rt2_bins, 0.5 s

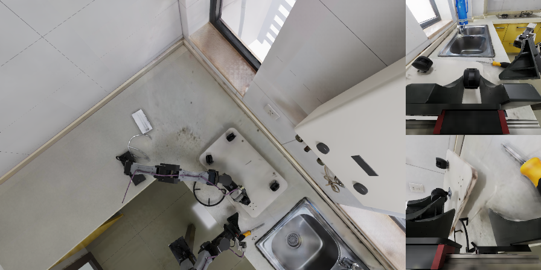R 365 -271 77, 94 1 -35, -31 -47 -83, 87. L 462 -209 139, 22 -98 -2, -97 -22 -6, 34. Camera 343 46 1491, 9 13 -99, 84 -55 0

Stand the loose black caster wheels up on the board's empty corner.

0 128 128 128 128 128 128 0 133 109 122 128 128 129 255
